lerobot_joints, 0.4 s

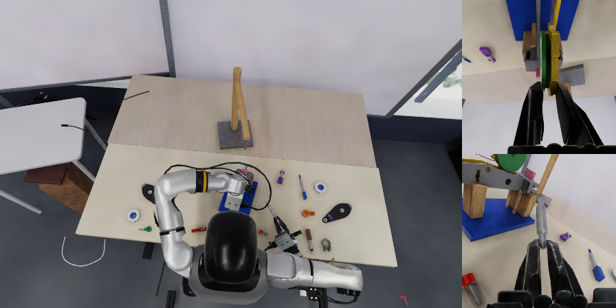R joints 6 -86 68 -22 2 -39 -58, 186 -163 80, 92 38 -12, 39 -83 40, 7. L joints -113 38 -88 -12 14 -13 -70, 294 -22 167, 49 -11 -87, 23 97 0, 13. Camera -91 8 1041, 49 1 -87, 7 -100 2
{"right_j1.pos": 5.7, "right_j2.pos": -86.1, "right_j3.pos": 68.2, "right_j4.pos": -22.0, "right_j5.pos": 2.3, "right_j6.pos": -39.5, "right_j7.pos": -58.2, "right_grip.pos": 9, "left_j1.pos": -113.2, "left_j2.pos": 38.5, "left_j3.pos": -88.1, "left_j4.pos": -11.7, "left_j5.pos": 14.4, "left_j6.pos": -12.6, "left_j7.pos": -70.4, "left_grip.pos": 16}

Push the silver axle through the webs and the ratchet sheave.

{"right_j1.pos": -8.0, "right_j2.pos": -83.0, "right_j3.pos": 62.3, "right_j4.pos": -14.3, "right_j5.pos": -8.5, "right_j6.pos": -29.4, "right_j7.pos": -47.6, "right_grip.pos": 0, "left_j1.pos": -112.2, "left_j2.pos": 38.0, "left_j3.pos": -89.0, "left_j4.pos": -12.4, "left_j5.pos": 16.1, "left_j6.pos": -11.3, "left_j7.pos": -69.8, "left_grip.pos": 0}
